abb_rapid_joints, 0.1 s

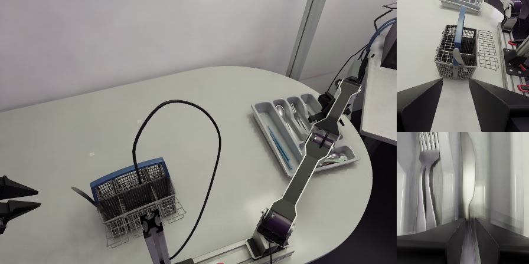R joints -54 168 162 -74 -11 -48, 353 -738 23, 24 -4 -97, -9 -100 2, 14. L joints 25 84 71 -92 46 107, 234 251 248, 14 -71 -69, -98 -20 1, 39. Camera -213 -5 867, 62 -23 -75, -34 -94 0
T_ROB_R: MoveAbsJ [-54.3,167.6,162.2,-74.2,-10.5,-48.1], vmax, fine, tool0;
T_ROB_R: g_MoveTo 14.4;
T_ROB_L: MoveAbsJ [24.6,83.7,71.5,-92.1,45.5,106.8], vmax, fine, tool0;
T_ROB_L: g_MoveTo 39.0;

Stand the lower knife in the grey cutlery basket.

T_ROB_R: MoveAbsJ [-54.3,168.0,163.1,-74.6,-10.8,-48.5], vmax, fine, tool0;
T_ROB_R: g_MoveTo 14.0;
T_ROB_L: g_MoveTo 40.5;
